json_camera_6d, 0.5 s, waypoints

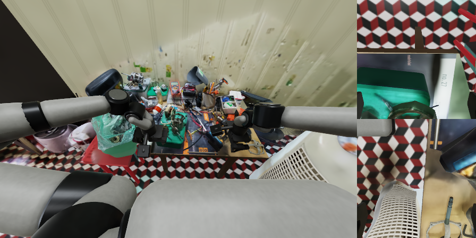R 239 105 523, 0 67 74, -1 -74 67, 90. L -116 107 515, -1 68 73, -100 -2 1, 89. Base. Camera 631, 0 -70 -72
{"right": {"position": [0.239, 0.105, 0.523], "rotation": [-1.000, 0.006, -0.006, -0.008, -0.739, 0.674], "gripper": 0.090}, "left": {"position": [-0.116, 0.107, 0.515], "rotation": [-0.023, 0.734, -0.679, -1.000, -0.024, 0.009], "gripper": 0.089}, "base": [0.000, 0.000, 0.000]}

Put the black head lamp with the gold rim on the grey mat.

{"right": {"position": [0.239, 0.105, 0.523], "rotation": [-1.000, 0.006, -0.006, -0.008, -0.739, 0.674], "gripper": 0.089}, "left": {"position": [-0.116, 0.107, 0.515], "rotation": [-0.023, 0.734, -0.679, -1.000, -0.024, 0.009], "gripper": 0.089}, "base": [0.025, 0.005, -0.006]}
